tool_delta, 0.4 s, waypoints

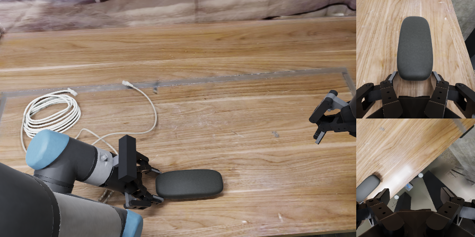R 268 471 263, 2 100 0, 80 -2 -60, 85. L -52 749 327, 67 74 6, 9 0 -100, 55. Camera 783, 0 82 57, 100 0 0

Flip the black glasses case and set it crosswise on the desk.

L494500505500499500461
